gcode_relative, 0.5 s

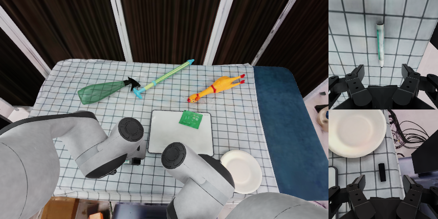R 283 -161 73, -5 -42 -90, -99 12 0, 68. L 349 212 77, -2 39 -92, -100 -5 0, 68. Camera 183 -8 792, 49 3 -87, 6 -100 0

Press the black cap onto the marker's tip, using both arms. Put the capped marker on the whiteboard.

T1 G91 G1 X-0.1 Y0.9 Z1.0 A-0.1 B-0.1 C-0.1 S68.0
T2 G91 G1 X-0.2 Y-0.1 Z0.8 A0.0 B0.0 C0.0 S68.0
